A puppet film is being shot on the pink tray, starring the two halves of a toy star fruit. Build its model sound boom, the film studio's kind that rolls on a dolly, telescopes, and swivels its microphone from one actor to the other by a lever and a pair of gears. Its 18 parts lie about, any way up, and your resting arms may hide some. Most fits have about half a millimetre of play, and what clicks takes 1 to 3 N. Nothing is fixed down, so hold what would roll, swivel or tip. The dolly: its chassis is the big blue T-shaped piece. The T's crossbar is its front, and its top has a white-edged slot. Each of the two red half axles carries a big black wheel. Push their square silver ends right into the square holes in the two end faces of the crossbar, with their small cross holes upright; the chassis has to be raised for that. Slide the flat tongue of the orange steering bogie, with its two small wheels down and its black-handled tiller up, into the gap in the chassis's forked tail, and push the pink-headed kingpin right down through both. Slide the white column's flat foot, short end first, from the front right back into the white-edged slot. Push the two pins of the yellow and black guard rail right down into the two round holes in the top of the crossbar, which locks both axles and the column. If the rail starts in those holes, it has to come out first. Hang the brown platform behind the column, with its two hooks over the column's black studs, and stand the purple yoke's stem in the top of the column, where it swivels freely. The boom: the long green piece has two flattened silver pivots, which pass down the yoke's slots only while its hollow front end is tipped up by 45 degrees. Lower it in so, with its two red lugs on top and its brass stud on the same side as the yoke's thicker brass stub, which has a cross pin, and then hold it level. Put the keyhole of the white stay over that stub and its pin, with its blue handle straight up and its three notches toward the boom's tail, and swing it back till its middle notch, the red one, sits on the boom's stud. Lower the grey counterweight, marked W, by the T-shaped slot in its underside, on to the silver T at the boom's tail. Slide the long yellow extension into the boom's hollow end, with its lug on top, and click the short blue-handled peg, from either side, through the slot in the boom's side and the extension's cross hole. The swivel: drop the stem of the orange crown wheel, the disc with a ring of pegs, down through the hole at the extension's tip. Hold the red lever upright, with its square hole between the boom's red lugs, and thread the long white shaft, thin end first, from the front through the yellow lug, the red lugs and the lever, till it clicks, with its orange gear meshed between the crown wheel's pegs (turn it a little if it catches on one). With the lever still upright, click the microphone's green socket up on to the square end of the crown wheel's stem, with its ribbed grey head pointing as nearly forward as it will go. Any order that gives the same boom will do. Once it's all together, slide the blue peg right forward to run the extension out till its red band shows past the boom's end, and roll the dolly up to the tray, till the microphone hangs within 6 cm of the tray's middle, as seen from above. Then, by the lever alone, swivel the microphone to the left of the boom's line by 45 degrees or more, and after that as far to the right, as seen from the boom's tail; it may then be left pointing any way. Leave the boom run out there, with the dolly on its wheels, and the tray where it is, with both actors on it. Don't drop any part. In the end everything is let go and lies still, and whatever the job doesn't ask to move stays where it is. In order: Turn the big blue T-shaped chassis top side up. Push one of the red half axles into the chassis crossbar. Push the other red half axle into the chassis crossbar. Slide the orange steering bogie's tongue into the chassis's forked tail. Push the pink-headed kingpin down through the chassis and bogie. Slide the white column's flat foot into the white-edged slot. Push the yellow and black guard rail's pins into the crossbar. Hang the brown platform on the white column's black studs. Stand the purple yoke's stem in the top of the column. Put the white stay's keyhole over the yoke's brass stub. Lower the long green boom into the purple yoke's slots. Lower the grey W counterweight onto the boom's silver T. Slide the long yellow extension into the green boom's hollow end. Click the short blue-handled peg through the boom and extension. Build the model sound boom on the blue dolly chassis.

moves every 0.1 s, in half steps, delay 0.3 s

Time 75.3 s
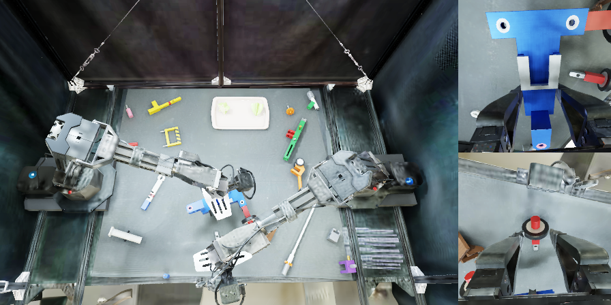C566 R494727268498600497402497478033 L486725308501600500537500407044

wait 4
R498510499500498500500
R500520500
R500526500
R501532503500500496500
R500532500
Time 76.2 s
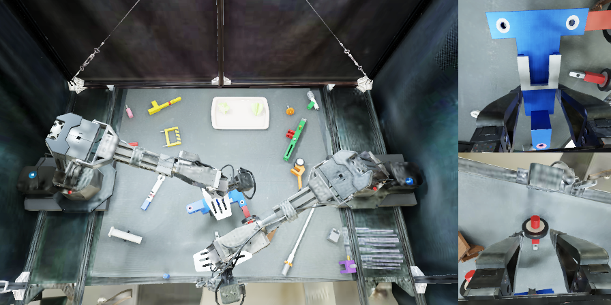C566 R494727268498600497403497478033 L486725308501600500537500407044

R501534503
R499536502
R503538503
R503538503502498494500
